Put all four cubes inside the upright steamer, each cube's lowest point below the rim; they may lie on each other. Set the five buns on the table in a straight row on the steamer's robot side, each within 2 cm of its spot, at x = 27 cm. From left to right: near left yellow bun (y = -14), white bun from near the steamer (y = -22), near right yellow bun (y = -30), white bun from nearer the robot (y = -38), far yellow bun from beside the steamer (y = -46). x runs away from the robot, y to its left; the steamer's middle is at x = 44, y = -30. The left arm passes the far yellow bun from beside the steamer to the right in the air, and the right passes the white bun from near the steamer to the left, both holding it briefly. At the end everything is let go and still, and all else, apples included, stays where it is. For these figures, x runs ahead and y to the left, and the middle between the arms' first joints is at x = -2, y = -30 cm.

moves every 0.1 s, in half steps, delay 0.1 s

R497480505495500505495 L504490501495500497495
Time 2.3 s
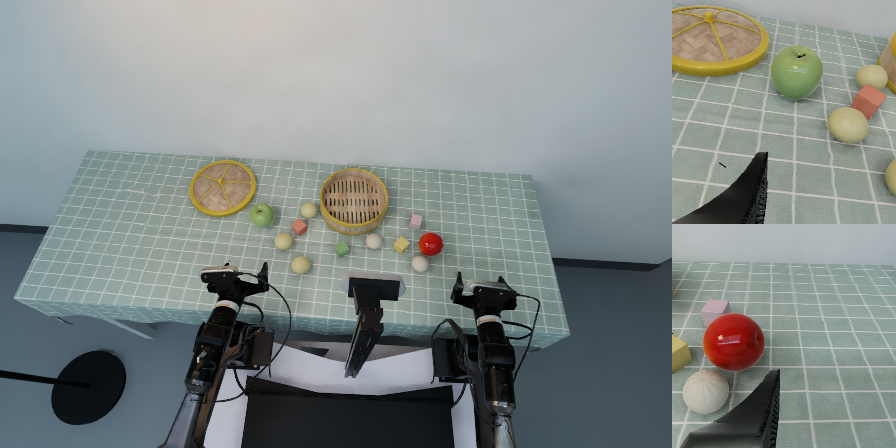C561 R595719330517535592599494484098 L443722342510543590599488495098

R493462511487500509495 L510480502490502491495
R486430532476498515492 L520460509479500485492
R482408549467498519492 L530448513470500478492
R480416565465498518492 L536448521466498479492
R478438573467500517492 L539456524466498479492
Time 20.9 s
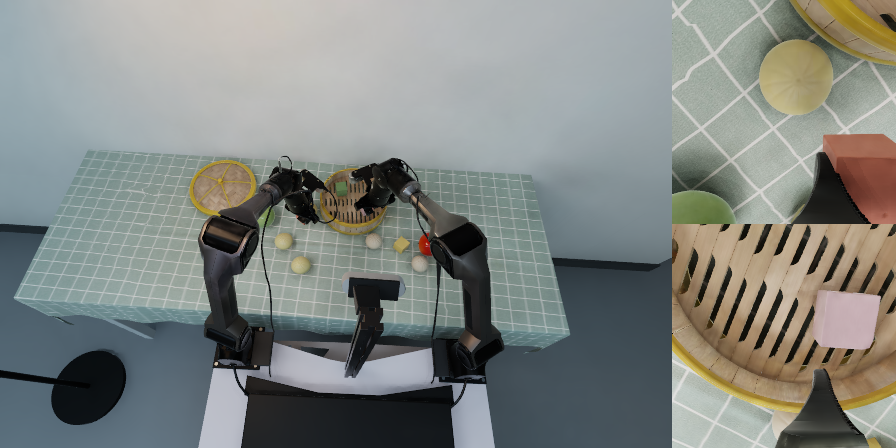C561 R532733389495599515590498543047 L479739387511598513570501429033

R543486432487486493500
R539488440489488495500
R537490447491490496500
R534492455492492498500
R530492462492494498500
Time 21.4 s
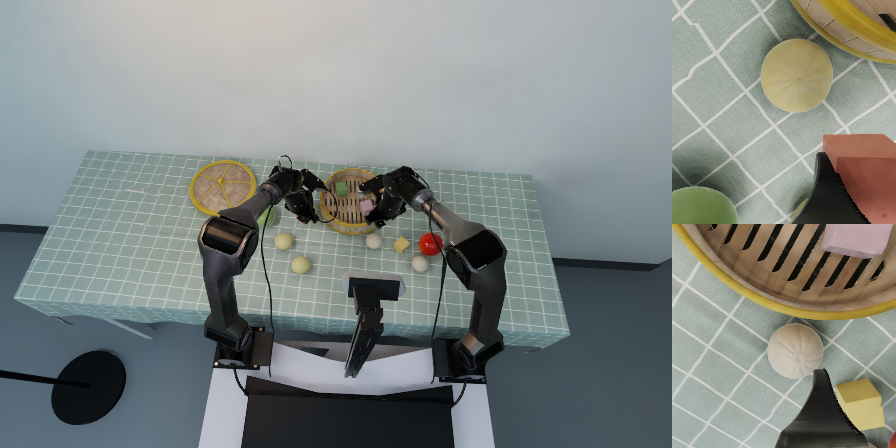C561 R538731376497600509585498552047 L479738387511599513570502429033

R526492469494496499500
R520494478
R517494481496498499500
R516494483
R516492483
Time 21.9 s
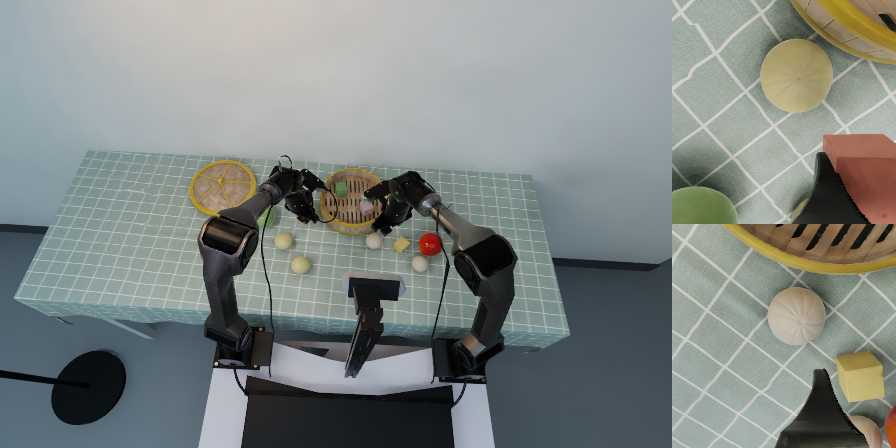C561 R542730371497600506583499555047 L479738387511599513570502428033

R516492483496500499500
R516492483
R513494487
R511496490
R510496494
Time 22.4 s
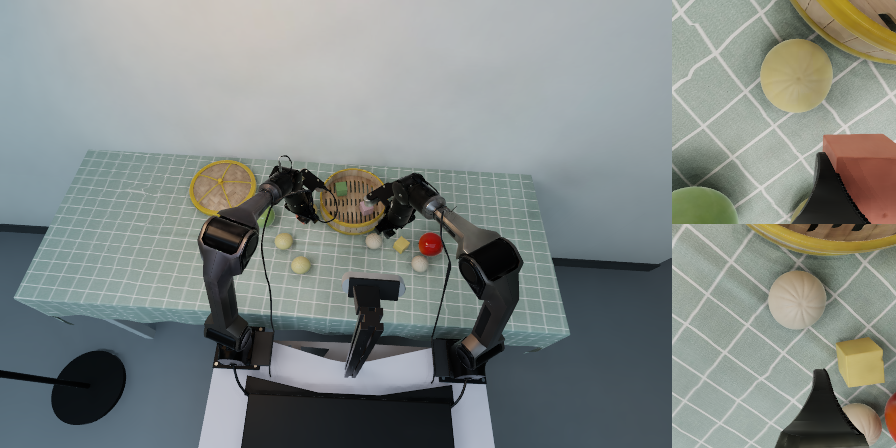C561 R543729368497600506583499556047 L479738387511599513570502428033

R509498496
R507498496
R507498498
R505498497
hold
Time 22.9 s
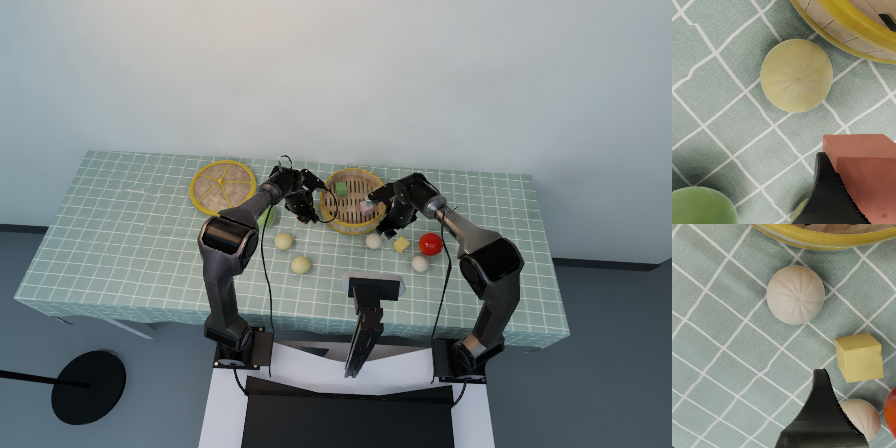C561 R544728368498600505583499555047 L479738387511599513570502428033

hold
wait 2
L505480503504500499500
L511462507509498496500
L533456516509498496500
L554458525507498496500
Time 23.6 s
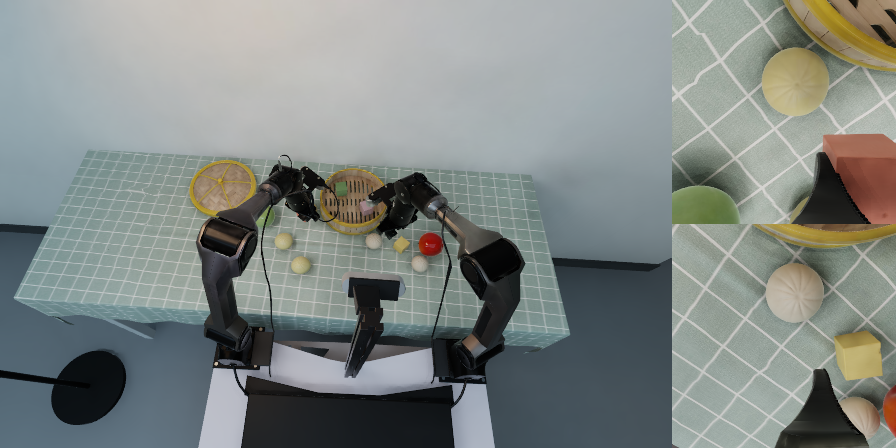C561 R544728368498600504583499555047 L480735388512598516570503429033

L567466529505498497500
L573492530499496498500
L573516528496496501500
L573530530493496502500
L549526518493496502500
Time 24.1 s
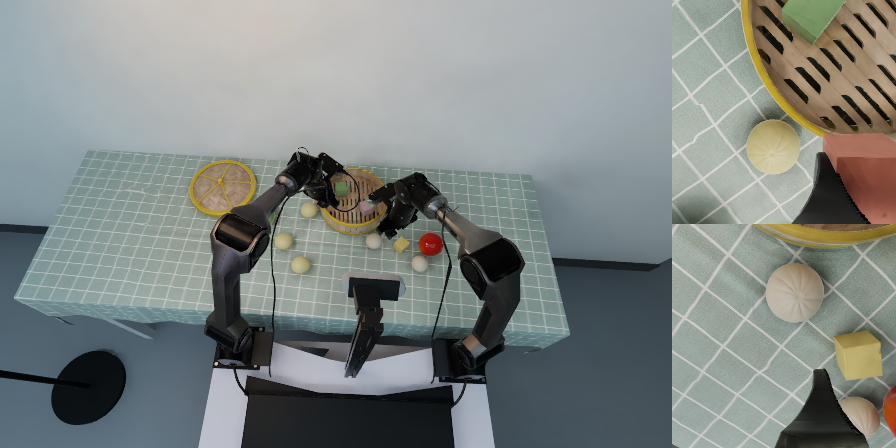C561 R544728368498600504583499555047 L495729396515597521571504430033

L543538517491494504500
L545552519490492506500
L554564523490492506500
L536552513490494506500
L517558504492496506500
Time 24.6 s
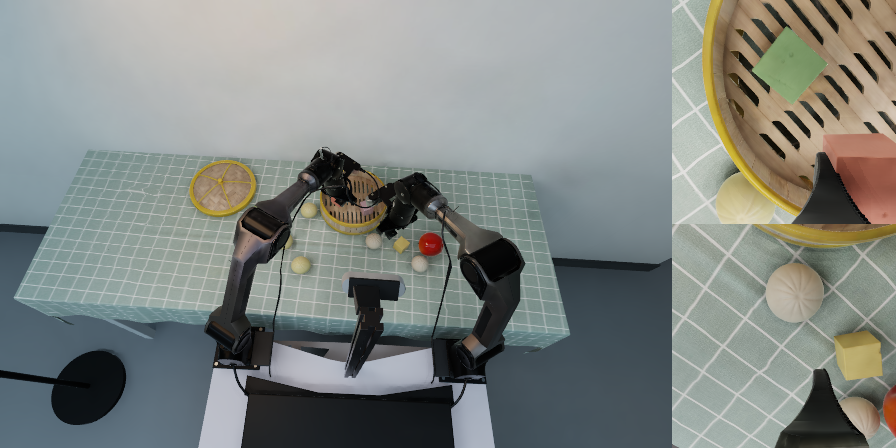C561 R544728368498600504583499555047 L507736401513598518574502433033

L504568501492498506500
L500562502495498505500
L501550502
L501530502500500500516
L500520500500500500516
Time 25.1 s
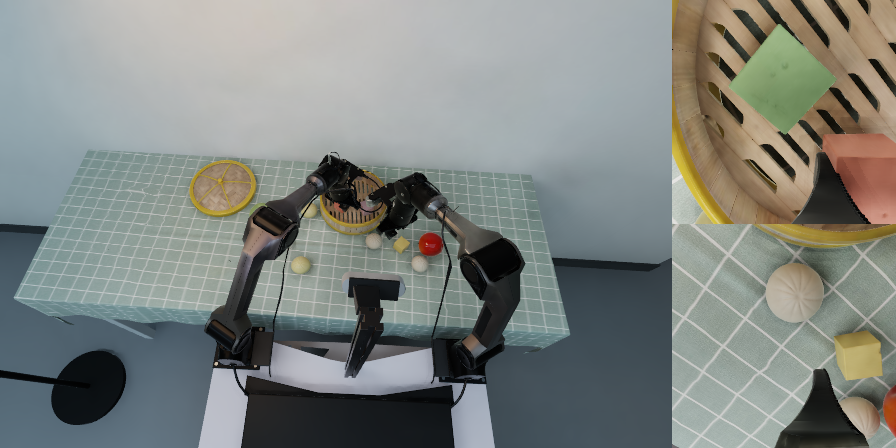C561 R544728368498600504583499555047 L508745401510598515575502434036

L499518498498500501509
L497516497
L497502495
L495488495
L493462486510504500500
L493436480523508497500
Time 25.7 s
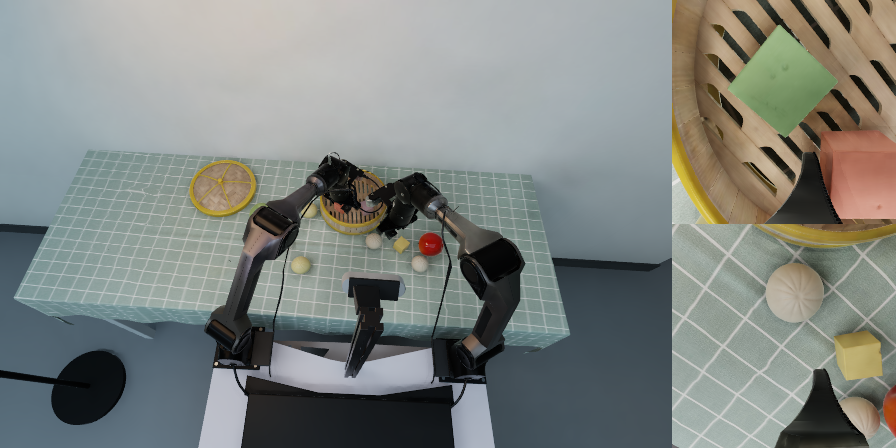C561 R544728368498600504583499555047 L508745401510598515575502434048

L494434472536512494500
L497444468544516490500
L498460465546520489500
L497468462544524488500
L499472461543526484526
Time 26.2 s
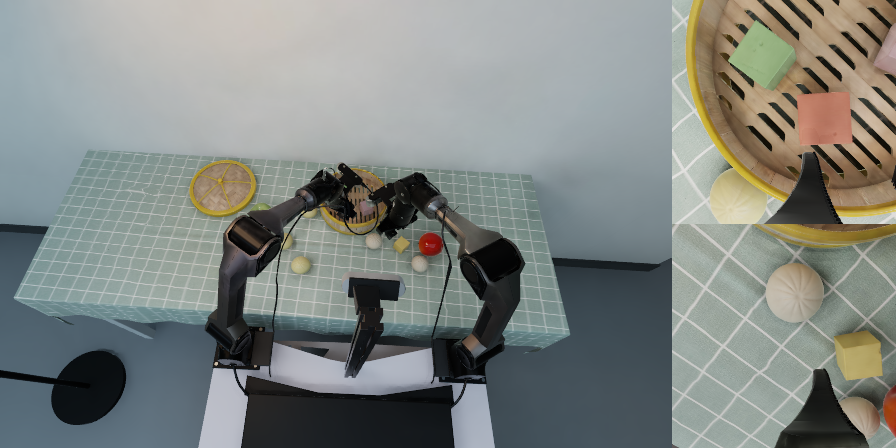C561 R544728368498600504583499555047 L506734394516592537568516429048

L500472459542526481526
L500472457540526479513
L501472455539528476500
R487506503500498500525 L502474451536528472500
R476512505500498500525 L502474449532530469500
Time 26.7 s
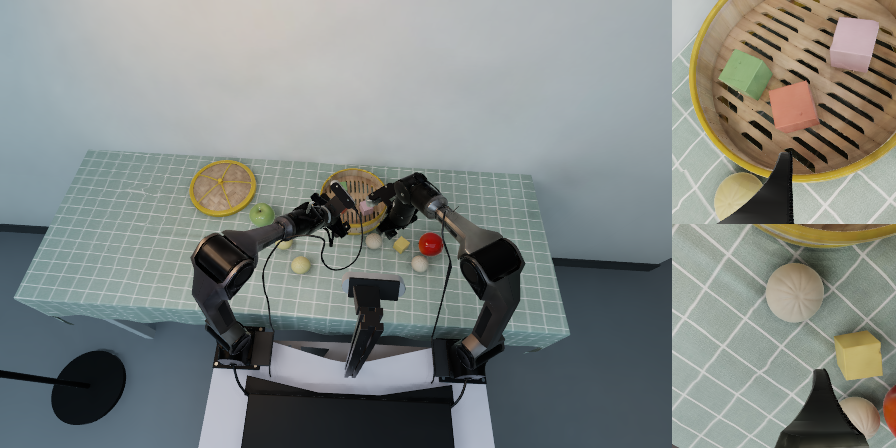C561 R544728368498600504583499555054 L505729384536576555557529423073

R452526511500498500513 L502474449528528468500
R430536518 L500474449526526467500
R439530516 L500478465519520474500
R449522514 L499478463515520471500
R457516516 L496476456516522469500
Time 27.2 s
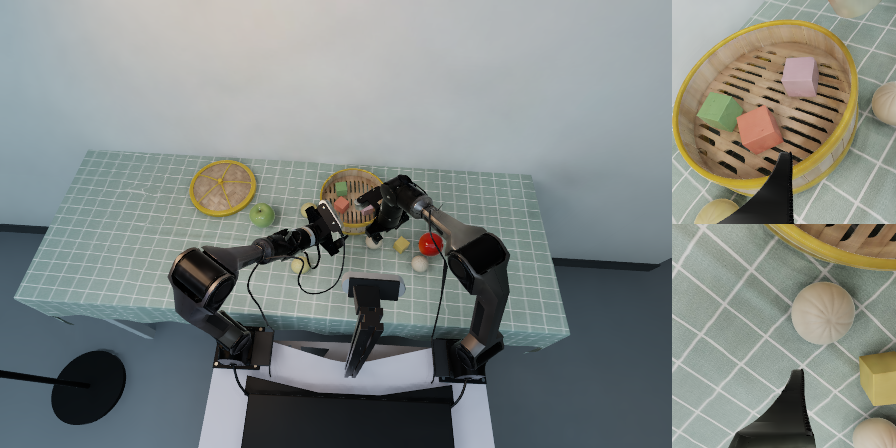C561 R537733368499600502582500557072 L506725373559556557549532419073

R467510517 L497482462510516474500
R476506513 L499480463508514475500
R483504510 L498480467506512475500
R485502511 L496482466504512474500
R490502508 L498484473503510478500
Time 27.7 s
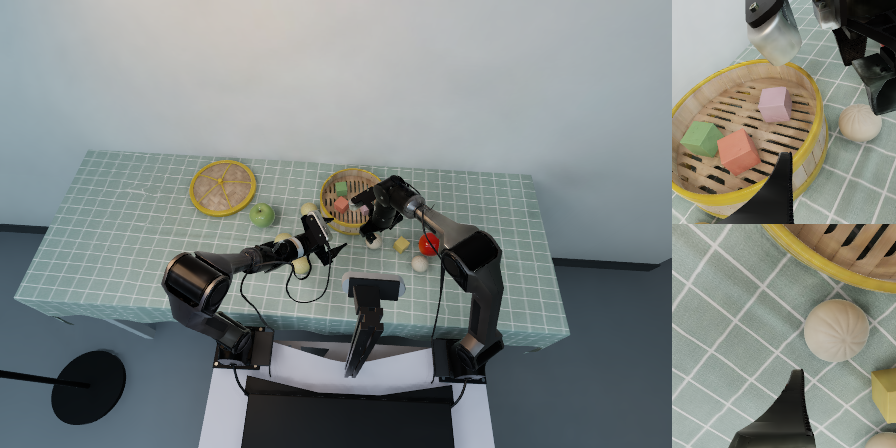C561 R534735369499600502583500556072 L505721365574541553544529415073

R495500505 L497486477502508484500
L496488481501506488500
L496492481500504490500
L496490483500504492500
L496490483500502492500
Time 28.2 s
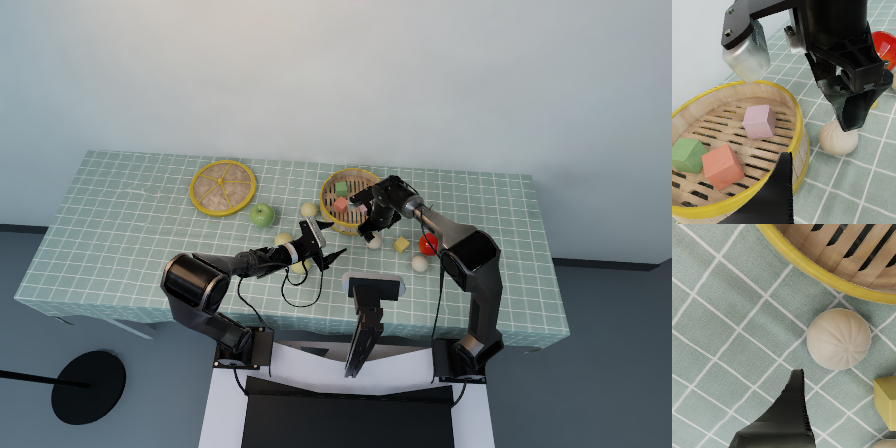C561 R532735370498600503583500556072 L505719361580534549542526413073

L496490485500502492500
L497494489
L497496495
L497498497
L496498499
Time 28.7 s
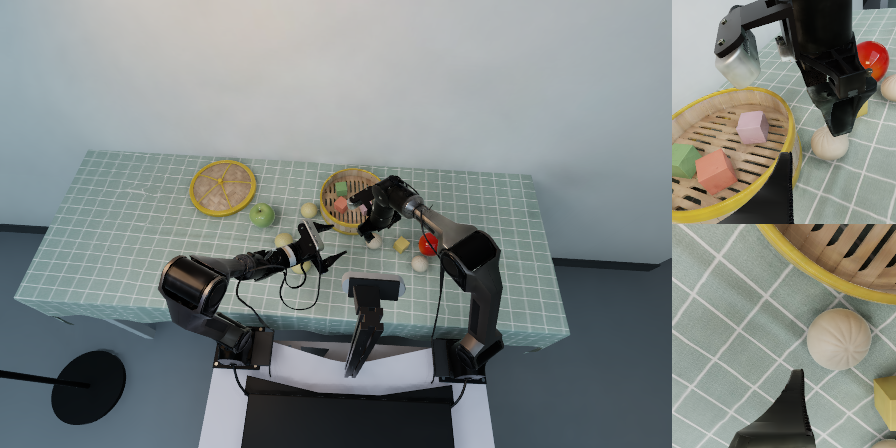C561 R532735370498600503583500556072 L505718359582531548541525413073

L496498499
hold
hold
hold
hold
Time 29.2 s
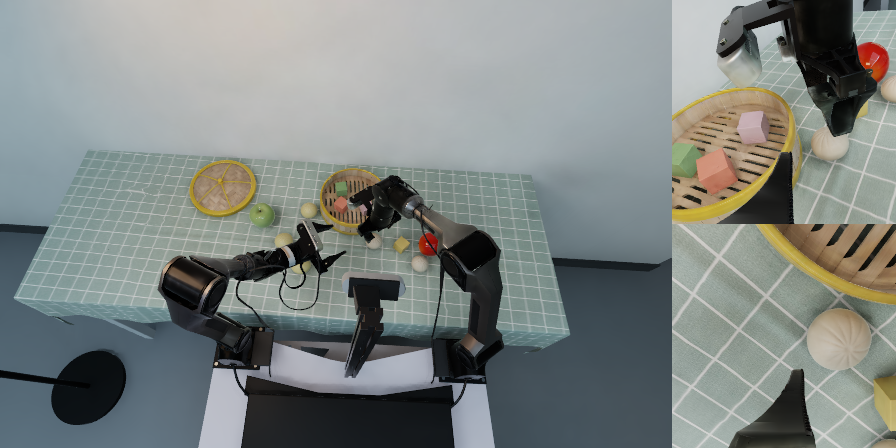C561 R532735370498600503583500556072 L505718359582531548542525413073

hold
R498514501
R495528503
R495556503
R495578503500502500500
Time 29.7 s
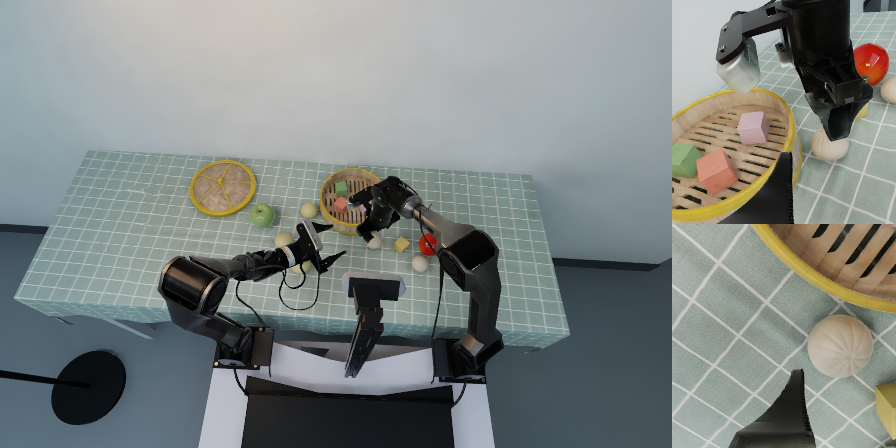C561 R532737371497600504583500556072 L505718359582530548542525413073

R500568498
R501558496
R501550496
R503540497
R503530495
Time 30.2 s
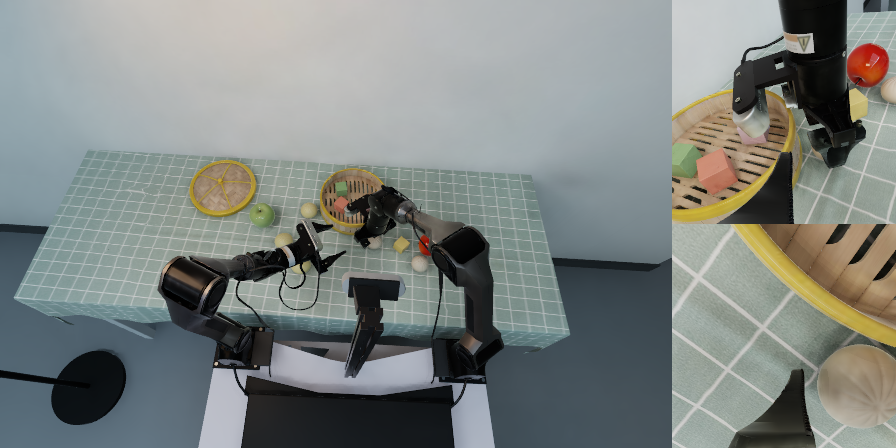C561 R531749372497600505583500555072 L505718359582530548542525413073

R506518493499500498495
R506510493498500500495
R506508493498500500492
R506508493499500498492
R506506493499500498492
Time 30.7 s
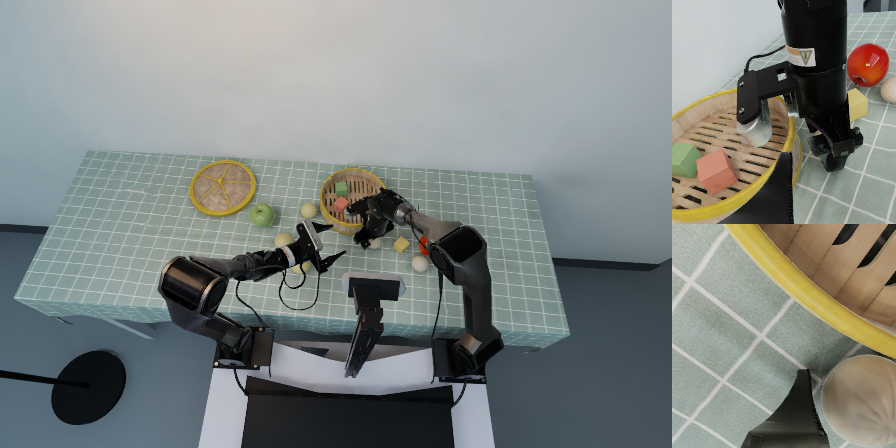C561 R531751372497600505583500555064 L505718359582530548542525413073

R506506493498500500492
R503504497498500500492
R502502499498500500492
R500490498500500500492
R499480498500500500492
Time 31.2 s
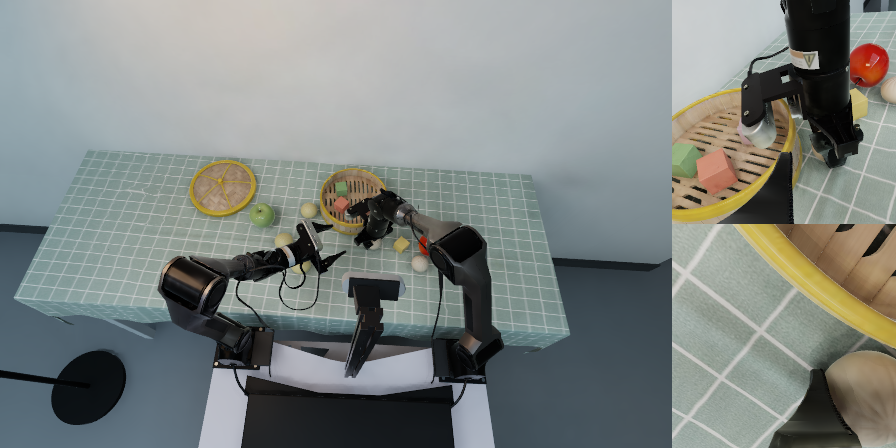C561 R531752371497600504583500555050 L505718359582530548542525413073

R493442494500500500492
R489404493501500502492
R479384493504506515492
R473384493509512529492
R464394487509514537495
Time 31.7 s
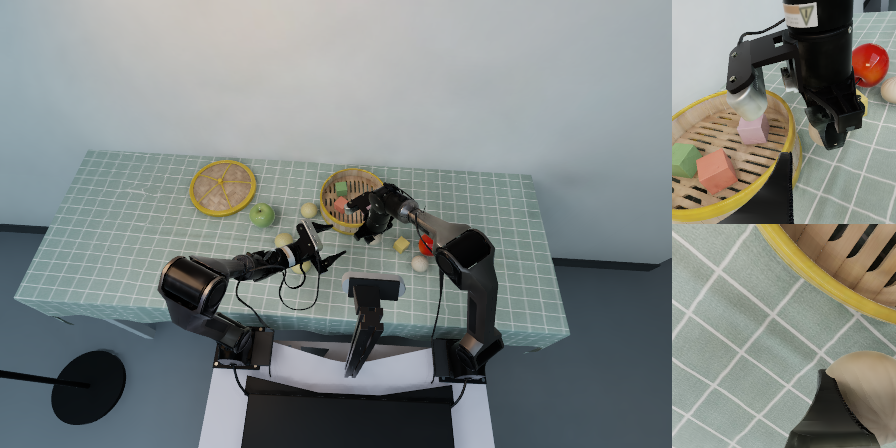C561 R529740370494600506584502555042 L505718359582530548542525413073

R458402479506514543495
R443418474504512544506
R427426470501510546500
R440454477500504533500
R460478486500500518500
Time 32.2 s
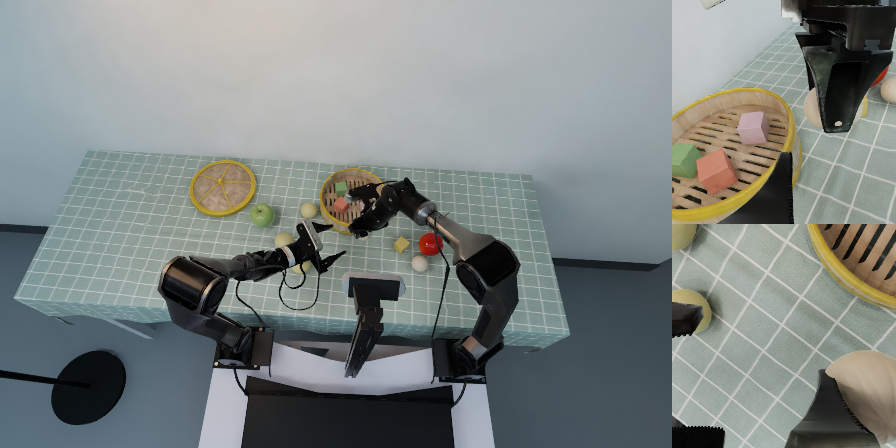C561 R519724365469594510586524546042 L505718359582530548542525413073

R475496492498500510500
R483502496499500506500
R484506496497500505500
R486506497
R490502498
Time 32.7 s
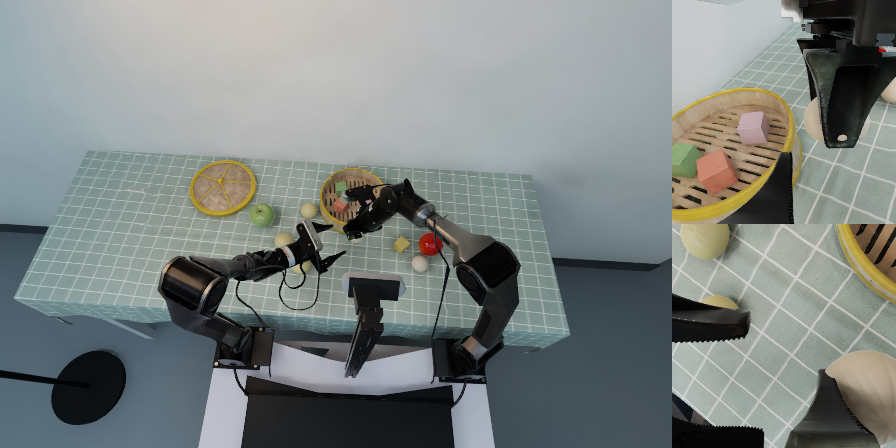C561 R515724364463593508585529545042 L505718359582530548542525413073

R492498498
R494496501
R494496501
R494496501
R494496501
R496498501
hold
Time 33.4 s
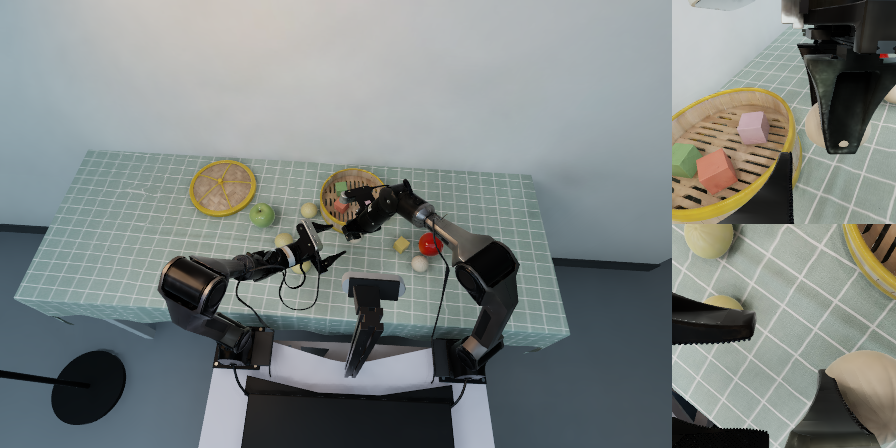C561 R514724363463592508584530544042 L505718359582530548542525413073

hold
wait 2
L511506505
L524512512
L538520522
L544518529500500500500
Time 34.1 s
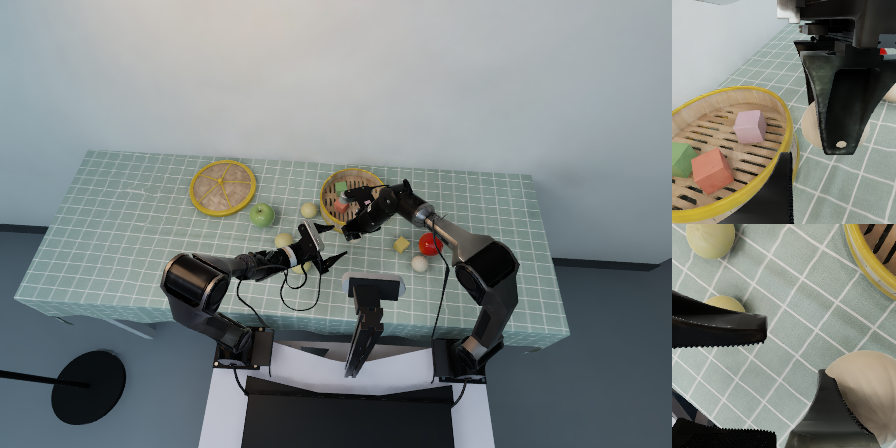C561 R514724363462592508584531545042 L507719359582531547541524412073

L544516531
L539512528
L526510519
L523506516
L521506515
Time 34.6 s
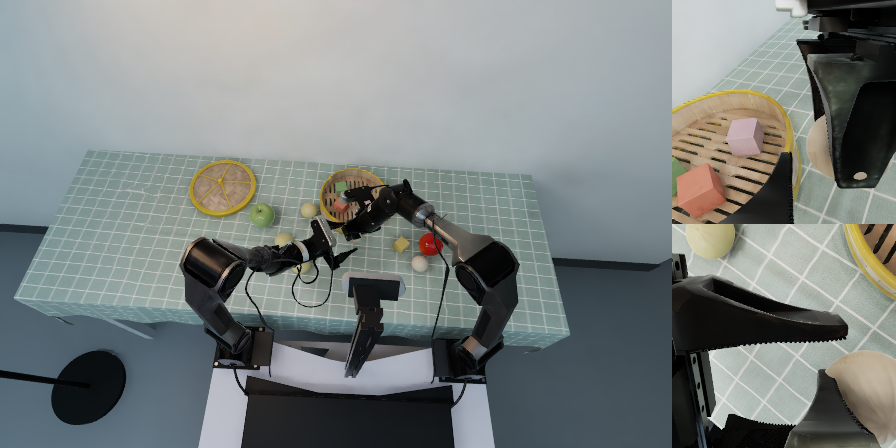C561 R514724363462592508584531545042 L513722363582532547541524412073

L523506516
L521506515
L521506515
L516504512
L514504512
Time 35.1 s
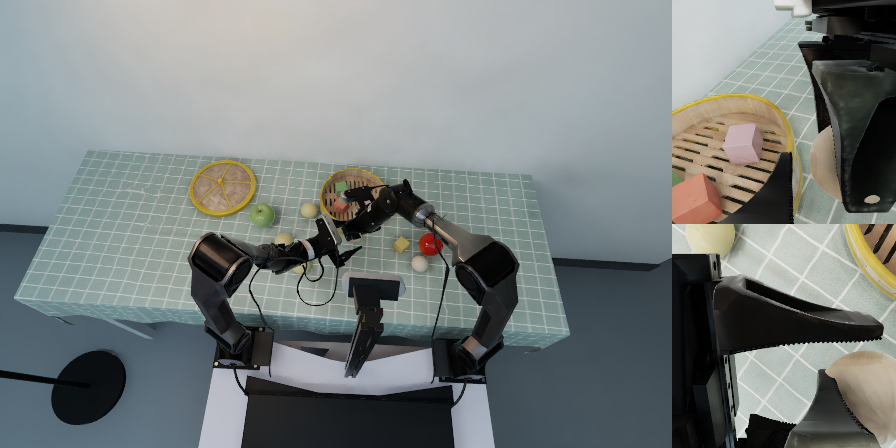C561 R514724363462592508584531545042 L517724365583531547541524412073

L514504512
L512504509502500500495
L508502508502498500495
L504502507502498500492
L504502507500498500492
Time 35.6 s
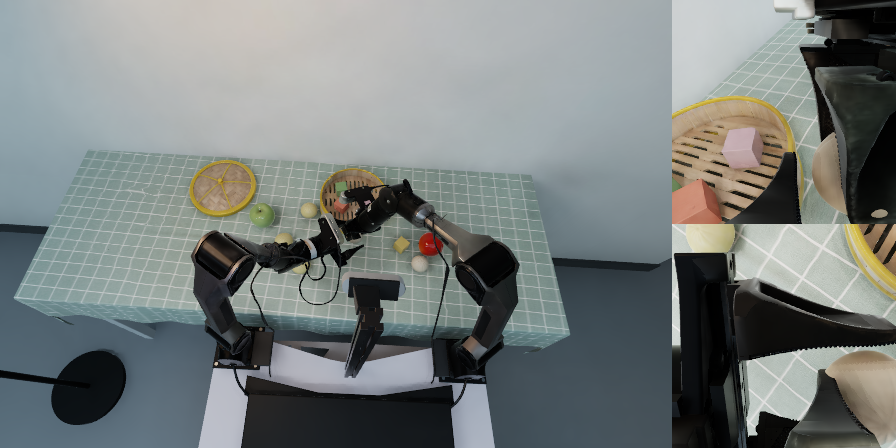C561 R514724363462592508584531545042 L518724365583531547541524412068

L505504505500500500492
L505504505500500500492
L503502505500500500492
L503500503500500500492
L501500502500500498492
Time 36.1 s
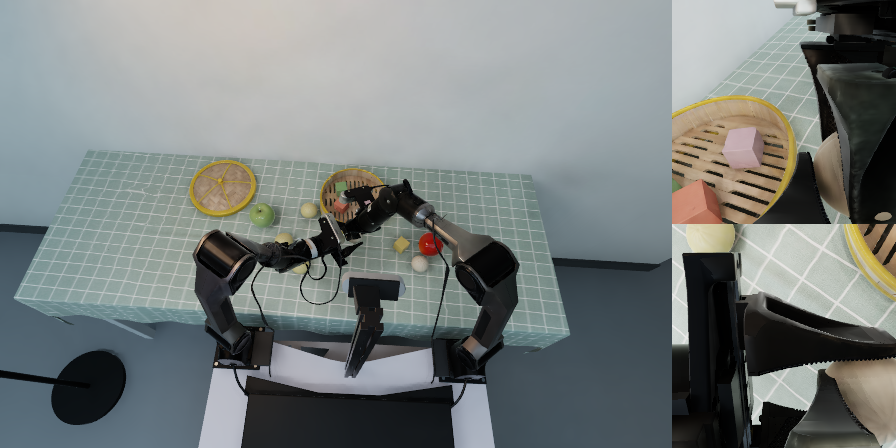C561 R514724364462592508584531545042 L518724366583531547541525412052

L501498502500498498492
L501498502500498498492
L500498502500500500492
L500498502500500500492
L500498502500500500492
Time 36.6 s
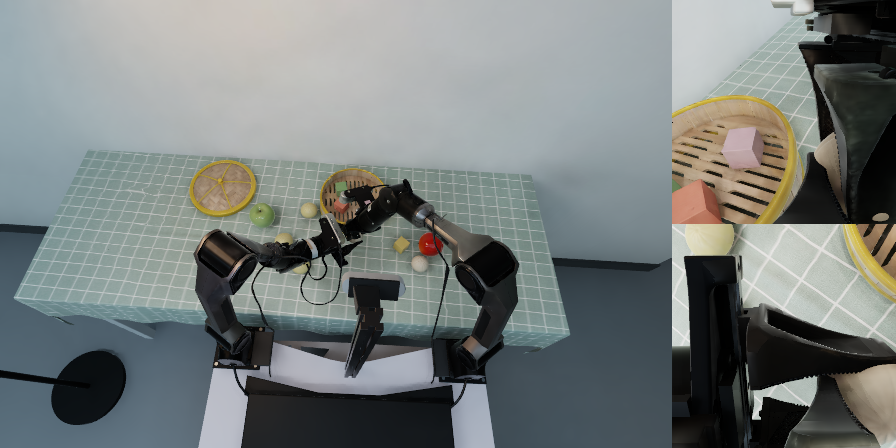C561 R514724364462592508584530545042 L519725366582531547541525412043

L500498500500500500495
L500498500500500500495
L500498500500500500506
hold
hold
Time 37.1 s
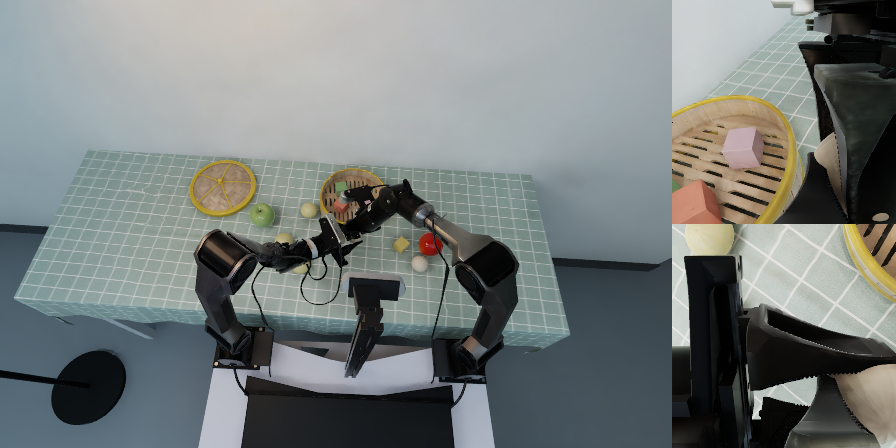C561 R514724364462592508584530545042 L519725366582531547541525412043

hold
R500498498500498500520
R500498498500498500520
R500498498500500500511
hold
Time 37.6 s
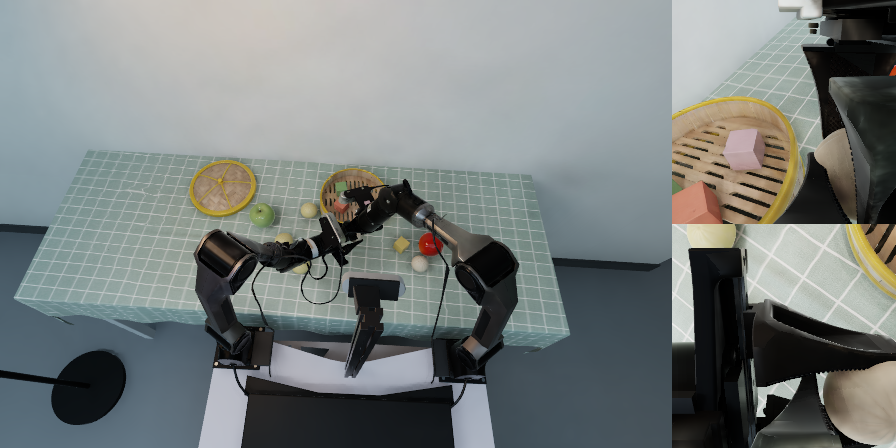C561 R514724363462592508584531545061 L519724366582531547541525412043

R508486502
R512474501
R527452498502506499500
R540436497502510499500
R539438499502512499500 L499504498
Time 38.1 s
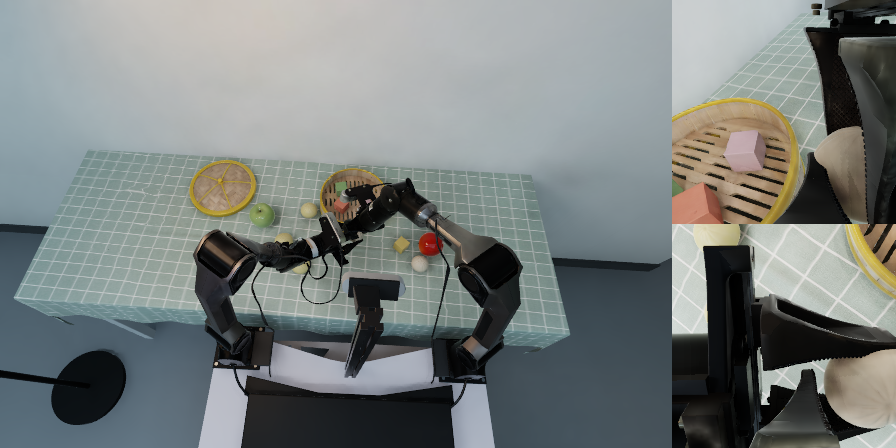C561 R515720362462592508584531545061 L519724366582531548541525412043

R543466502500524492500 L486518499495498505500
R546496505497536487500 L475534500488496507500
R546514507496540483500 L456552502479496511500
R542524504494538482500 L444564501473494516500
R535526500494532484500 L445564499471494516500
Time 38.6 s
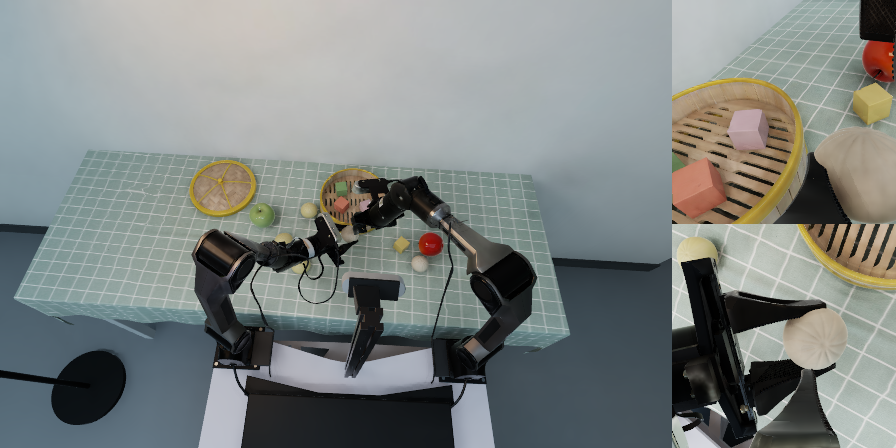C561 R522713363469594514592527527061 L514728367580536548543521412043

R533526498495532486500 L447570497471494518500
R533528498496534485500 L447576497469494519500
R531526499497530485500 L451570496471496518500
R533528502499534485500 L462574495471498516500
R537534501500540484500 L474578496474500514500
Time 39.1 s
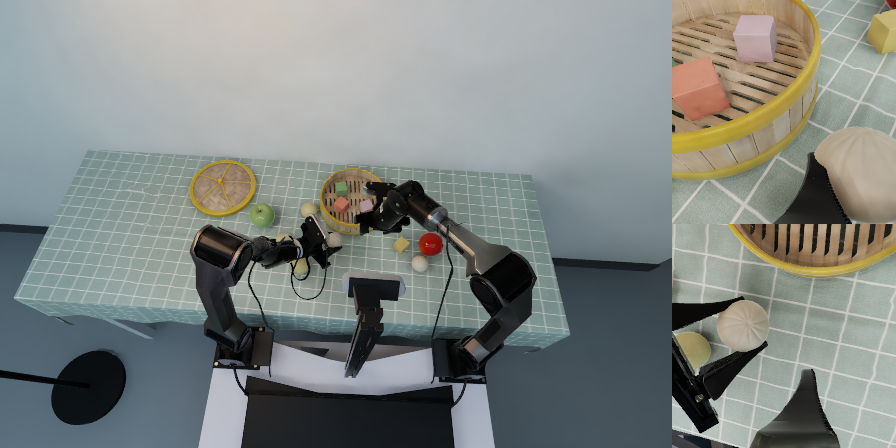C561 R527717363481597516598519504061 L503741367573554542545509411043

R538536503502546482500 L488560499484500508500
R538536505504548483500 L496540501493500504500
R537538507506546483500 L500520502498500501518
R540540506506546483500 L501508506502500500518
R540544506509546482500 L502502507502500499510
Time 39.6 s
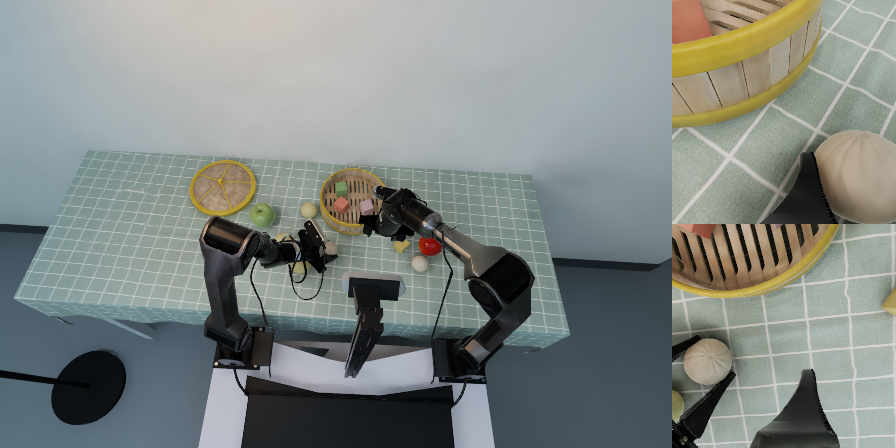C561 R534722362497598520596508474061 L500751366569562536545502411055

R540546506511546482500 L502502507
R540546506512546482500 L497492503
R542546506514544483500 L491482502
R544546505516544483500 L483472496512498511500
R544544505518542484500 L474464488521500522500
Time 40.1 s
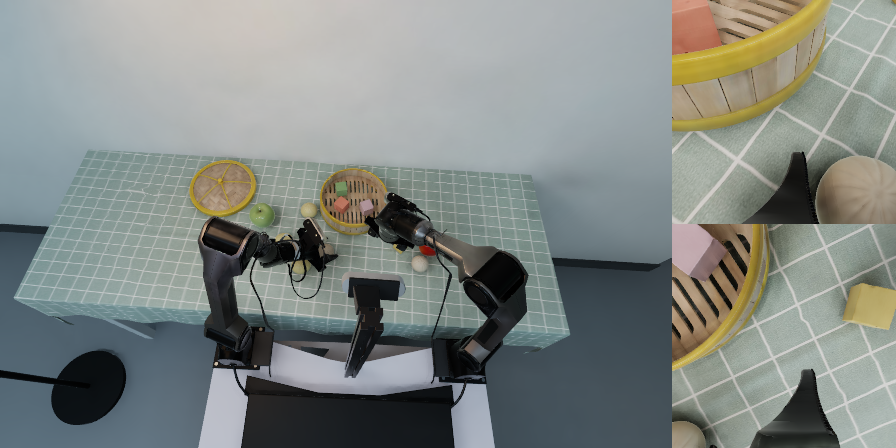C561 R541729363516595526583501444061 L500749367570561538546503411060

R542542504514534485500 L468472480525500533500
R540538504510526486500 L466478479525500539500
R528528503504514491500 L460480478523500543500
R518520502501504494500 L454480477520500546500
R512516501 L444478470509498547515
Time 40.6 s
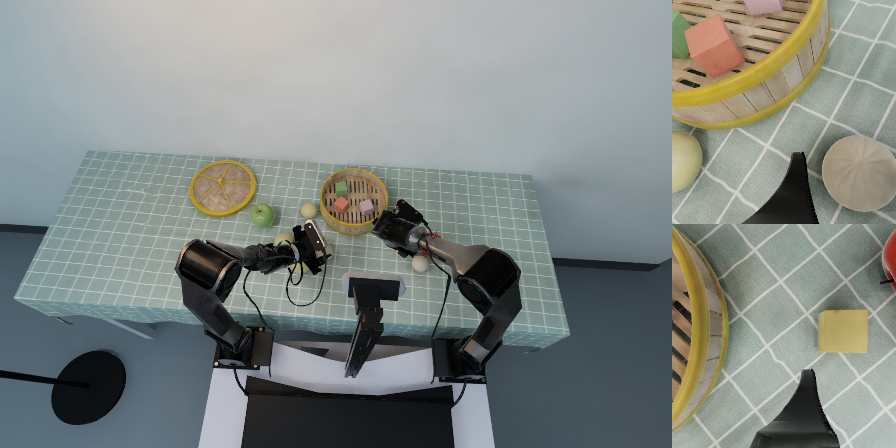C561 R547734363528592528569501428061 L494741365556566550542530414060

R510514500 L437478462501498548515
R508514500499498494500 L431480461486492540507
R508512500499498494500 L452486470482496524500
R508510500 L456486471475496517500
R506506501 L471488474477500509500
